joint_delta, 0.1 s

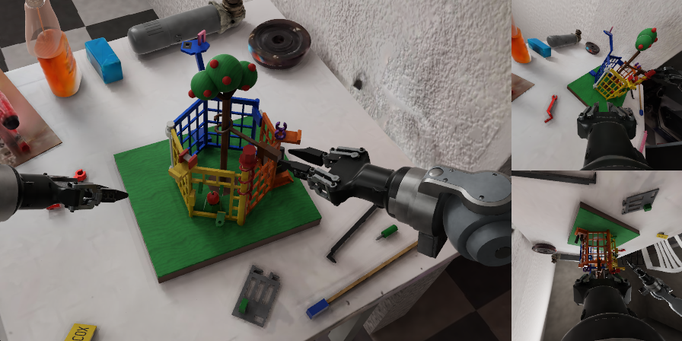R joints 11 26 -89 130 -108 -8 -39, 465 -90 214, 79 47 -39, -51 86 1, 23. L joints 147 45 -62 -72 -106 8 48, 546 164 132, 14 -76 -63, -73 -51 46, 25. Camera 66 184 845, 51 -28 -81, -38 -92 8

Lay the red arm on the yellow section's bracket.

R500500500500500500500501 L517509506539519478492501
